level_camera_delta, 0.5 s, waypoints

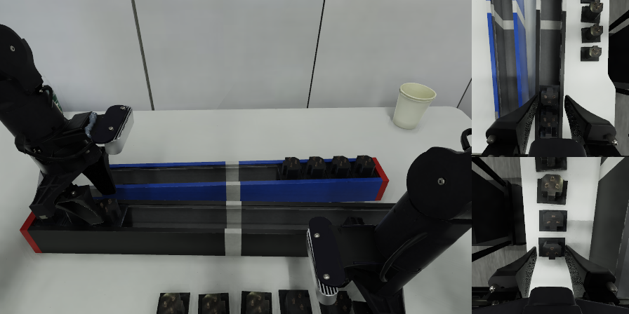R 137 406 191, -24 97 -1, -2 0 100, 51. L -194 343 309, 27 96 -3, -3 -2 -100, 49. Camera 435, 0 65 76, 100 0 0

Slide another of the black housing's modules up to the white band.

R518445557501504504531 L502499502501499499499
